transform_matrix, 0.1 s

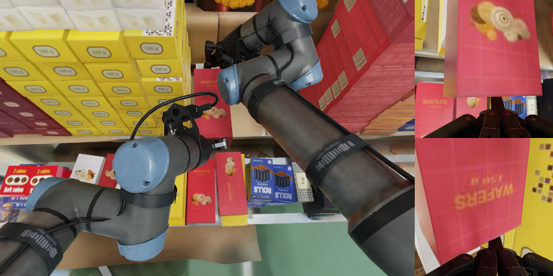R 744 -19 209, 19 59 -78, 0 80 60, 1. L 492 -28 190, 41 -40 -82, -1 -90 44, 0. Camera 274 2 751, 39 -2 -92, -3 -100 1
right matrix: -0.981 -0.003 0.192 0.744 0.113 0.799 0.590 -0.019 -0.155 0.601 -0.784 0.209; gripper: 0.001
left matrix: 0.910 -0.005 0.414 0.492 0.177 -0.899 -0.400 -0.028 0.374 0.437 -0.818 0.190; gripper: 0.000

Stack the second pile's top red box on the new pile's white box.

right matrix: -0.983 -0.001 0.184 0.760 0.110 0.799 0.592 -0.019 -0.148 0.602 -0.785 0.206; gripper: 0.000
left matrix: 0.906 -0.008 0.422 0.512 0.179 -0.899 -0.400 -0.028 0.383 0.438 -0.814 0.193
